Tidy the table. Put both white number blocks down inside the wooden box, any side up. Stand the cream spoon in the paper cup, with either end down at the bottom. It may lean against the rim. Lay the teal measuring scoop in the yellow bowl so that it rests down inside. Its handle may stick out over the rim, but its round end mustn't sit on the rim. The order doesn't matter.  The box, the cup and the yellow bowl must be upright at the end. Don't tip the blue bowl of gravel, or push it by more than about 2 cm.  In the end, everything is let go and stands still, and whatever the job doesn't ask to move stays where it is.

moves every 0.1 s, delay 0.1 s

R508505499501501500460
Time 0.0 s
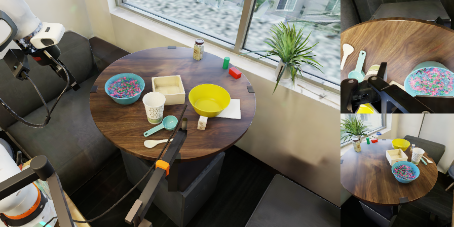C547 R422634406528595510437510577084e339589299

R515509498501502500460
R536522495503505499460
R555532493505507498465
R571543489506509497475
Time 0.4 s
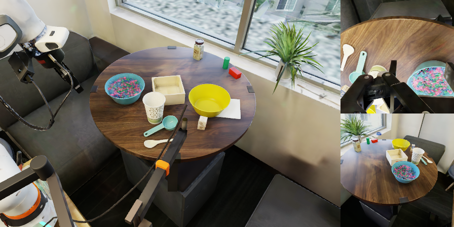C547 R426637406528595512439508579057e339588300

R579549487506509497485
R581552486505509496495
R580552486505509496500
R579553487505508496500
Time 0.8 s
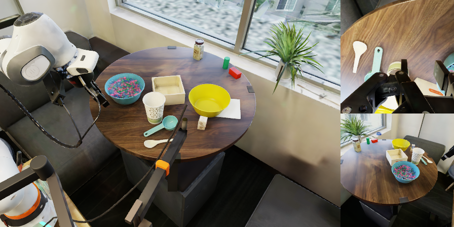C547 R448652402533593516449504586036e342583308

R578555488504508496500
R572553491503507496500
R565551493502506497500
R549541498501503498500
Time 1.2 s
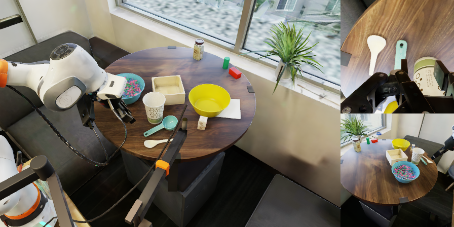C547 R469667398538591517458500591036e354575320

R535531500
R522516502
R515503503
R512496501
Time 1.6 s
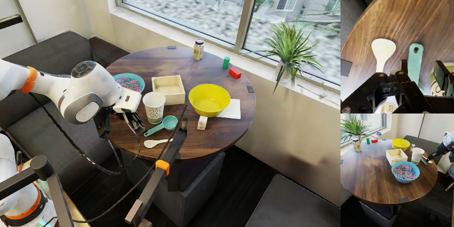C547 R478679397538591517460499592036e366570329

R510493500
R509493499
R508494499
R507496499
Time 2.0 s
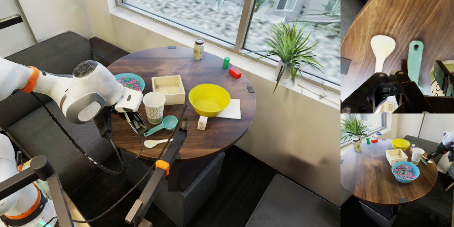C547 R479678398539591517460500592036e367570330

R504498499
R502499499
hold
hold
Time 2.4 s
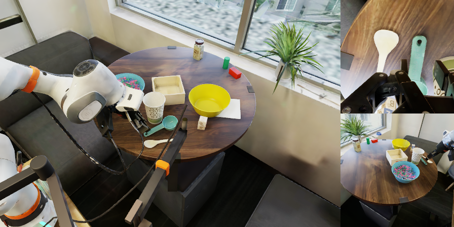C547 R480677397540590517460500591036e368570330

hold
R504509503501500500500
R508517505
R511526506
R513532507
R511528507
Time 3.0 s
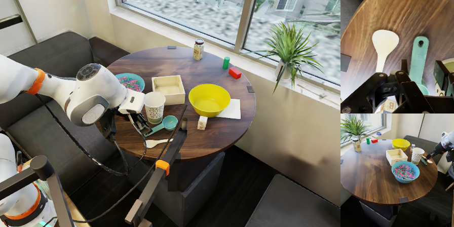C547 R483681398540590518459500591036e372569332

R508521507
R504512507
R501504506
R499500506501502500463
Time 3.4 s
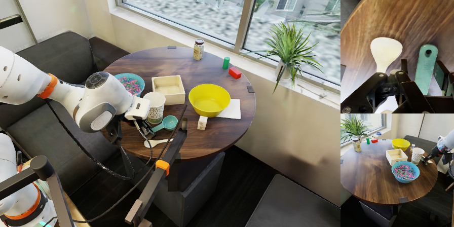C547 R485688399539590518458500591036e379569336

R498499505501503500463
R498499504501503500466
R498499503501503500476
R502493499500502500478
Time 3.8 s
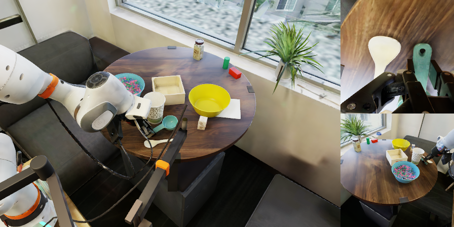C547 R486688399540590518459500591022e380569337

R506487494500501500478
R515474484500501500478
R521463475
R522452475499499502490
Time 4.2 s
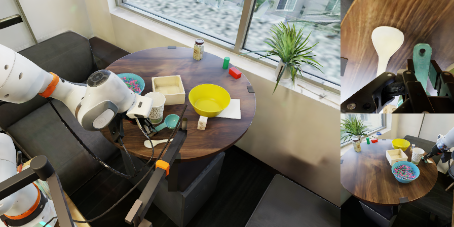C547 R489685398541589518461500592021e379569336

R518446481499498503490
R520442501499495507490
R525442517498493510490
R534448536496490514490
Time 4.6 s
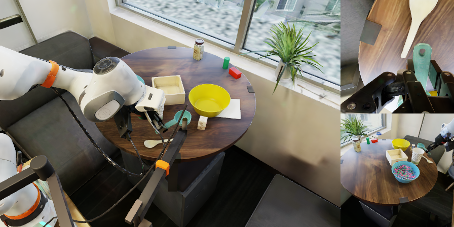C547 R498669391540590515461502592021e377569333

R544457549495488516490
R552471559493487518490
R558483565492486519490
R563492568491486520490
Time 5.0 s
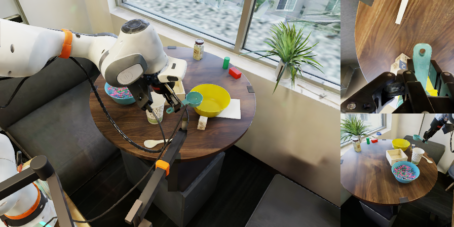C547 R509653401528595512453503588021e388570338

R562497567492487519490
R549497556495489515490
R548493555496489512490
R543490553496489511490
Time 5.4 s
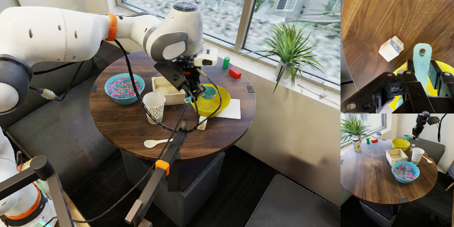C547 R525655414512599504445503584021e413578353

R530497544497490510490
R522505537499492508490
R512504527500494505490
R502501520501494504490
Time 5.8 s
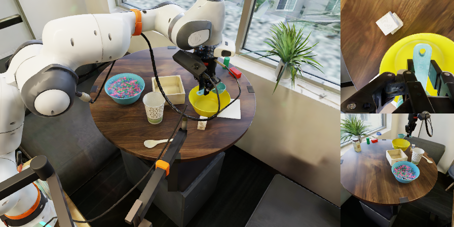C547 R536656423505600500441503581021e428590362

R495496515502495504490
R491493512502495504490
R489493511502495504490
R489495511502495503490
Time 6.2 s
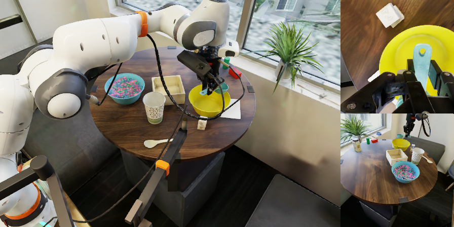C547 R538656424504600500441502580021e432594364

R491497510501496503490
R494499506
R498501503
hold
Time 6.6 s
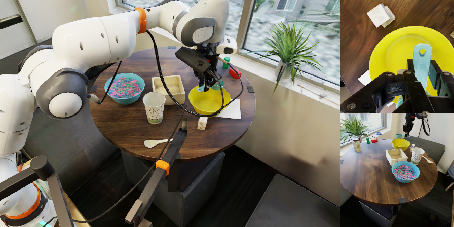C547 R535655427501600501437500578021e432595365

R502501498
R501500498
hold
hold
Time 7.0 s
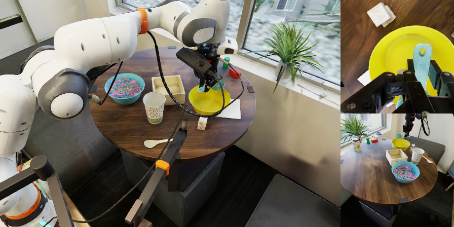C547 R536656427501600501437500578021e432596365

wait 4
R498498497497501499490
R496497496494501498490
R494497495490500496490
R493498493486500494490
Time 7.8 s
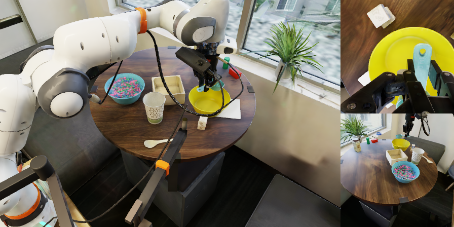C547 R535655427501600499437501577021e432596366

R494513493487501494490
R496527494491502495490
R498540493494502497490
R502547492496502497490
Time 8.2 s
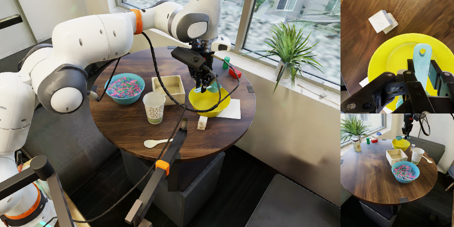C547 R533659427503599490436510576021e430596368

R503544492497502496490
R503538494498502496490
R502527496499501496490
R501517497499501496490
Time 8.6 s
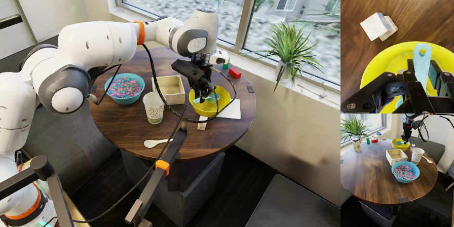C547 R533671426503599488436511576021e431596369

R502509497499501496490
R502505497499501496490
R502503497499501496519
R502503497499501496519
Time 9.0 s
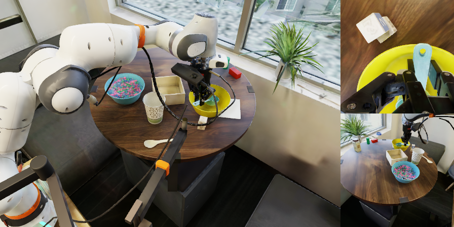C547 R533674426503599488436511576021e431596369

R502503497499501496519
R501503497499501496512
R499495498499501497500
R496485501
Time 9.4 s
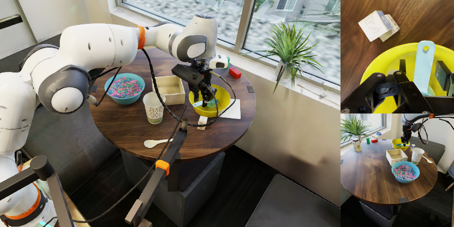C547 R534674426505599487437513577040e430596369

R490472497500503501500
R485464491499505503500
R474471474498511508500
R467481460498516511500
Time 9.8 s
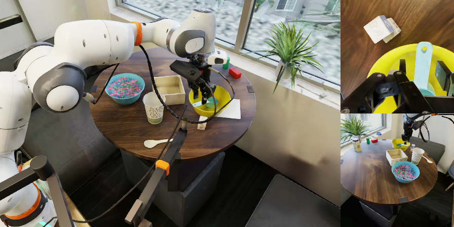C547 R532668424505599486440514579040e428593367

R461498448499520514500
R456512441501522516500
R452522439503523517500
R449527439504523517500
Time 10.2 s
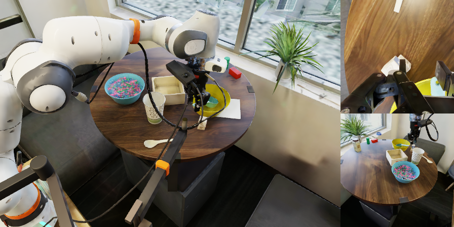C547 R524667410492598484454510588040e425588362

R451529448504521516500
R455530458504518513500
R465525476504513509500
R474520489504509505500
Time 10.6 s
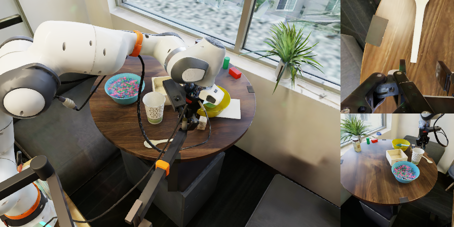C547 R512677392474596489472504596040e422583355

R484510500504505502500
R490503505504503501500
R495498507504502500500
R497496507504502500500
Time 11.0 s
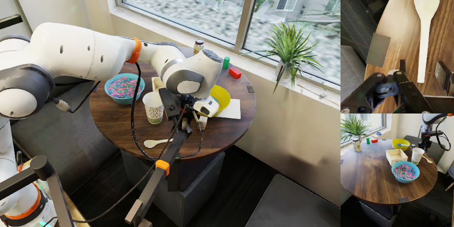C547 R507682389471595490476503597040e420581353

R498496507504502500500
R498496507503502501500
R499497506
R499498504
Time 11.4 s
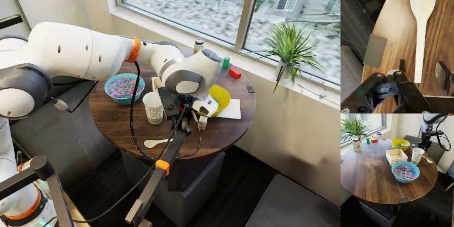C547 R506681390471596492477501597040e419581353

R500499502
hold
hold
hold
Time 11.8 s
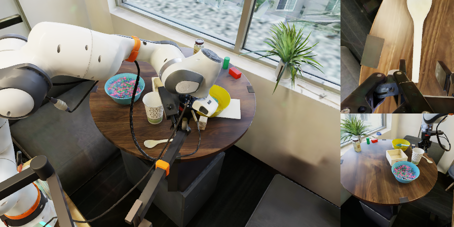C547 R506681391471596493478500598040e419581353

R499507499
R497514499
R495520499
R494525499
R496523499
R498519500
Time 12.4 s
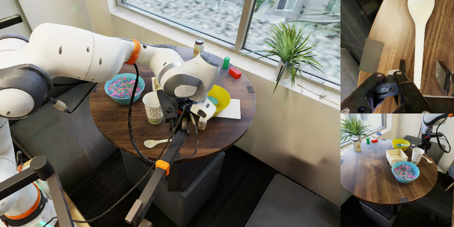C547 R505685390470595493478500598040e419581353

R500512501
R501508501
R502506501
R502505501
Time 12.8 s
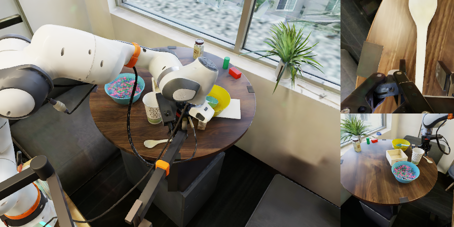C547 R504688390470595493478500598040e419581353

R502505501501500499460
R502506501501500499460
R501505501500499499462
R501504500500499500472
